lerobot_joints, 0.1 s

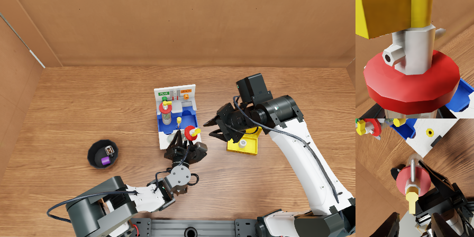R joints 22 85 90 -70 -33 73, 276 -47 289, 12 63 -77, -67 -52 -53, 32. L joints -58 89 20 64 -53 35, 293 37 191, 99 -9 -5, -10 -78 -62, 38. Camera -18 47 923, 46 1 -89, 1 -100 -1
{"right_j1.pos": 21.8, "right_j2.pos": 85.5, "right_j3.pos": 89.7, "right_j4.pos": -70.0, "right_j5.pos": -33.1, "right_j6.pos": 72.9, "right_grip.pos": 33, "left_j1.pos": -58.2, "left_j2.pos": 88.7, "left_j3.pos": 20.3, "left_j4.pos": 64.1, "left_j5.pos": -52.9, "left_j6.pos": 35.2, "left_grip.pos": 40}

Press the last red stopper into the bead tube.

{"right_j1.pos": 21.8, "right_j2.pos": 86.5, "right_j3.pos": 90.0, "right_j4.pos": -70.2, "right_j5.pos": -33.7, "right_j6.pos": 72.9, "right_grip.pos": 33, "left_j1.pos": -58.4, "left_j2.pos": 89.1, "left_j3.pos": 19.8, "left_j4.pos": 63.6, "left_j5.pos": -52.4, "left_j6.pos": 35.2, "left_grip.pos": 29}
